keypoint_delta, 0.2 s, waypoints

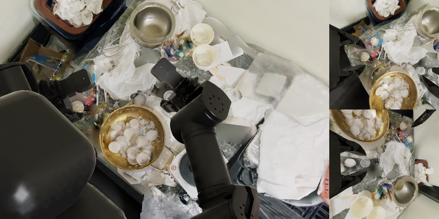R 21 1304 325, -29 93 23, 62 0 78, 54. L -259 1310 296, 23 97 9, 35 0 -94, 58. Camera 1351, 0 98 21, 100 0 0

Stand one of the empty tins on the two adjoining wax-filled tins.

R496503503499502496506501502 L500500500498500504501500496
